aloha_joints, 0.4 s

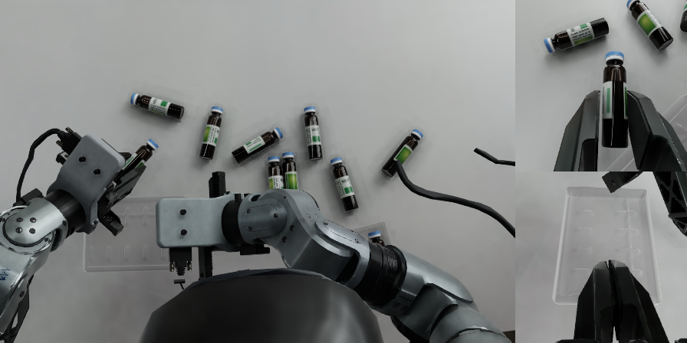R joints -37 -8 47 -21 -8 55 46, 176 113 46, 3 79 -62, 100 -4 -1, 0. L joints -7 68 -13 -23 -46 29 -19, 260 154 41, 53 -53 -66, -72 -70 -2, 18. Camera 118 11 723, 18 -1 -98, -8 -100 0
[-0.130, 1.192, -0.229, -0.393, -0.795, 0.513, -0.336, 0.22, -0.638, -0.143, 0.825, -0.362, -0.131, 0.963, 0.800, 0.00]

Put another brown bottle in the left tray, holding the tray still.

[0.158, 1.178, -0.055, -0.606, -0.878, 0.512, -0.036, 0.04, -0.610, -0.140, 0.832, -0.327, -0.136, 0.923, 0.770, 0.00]
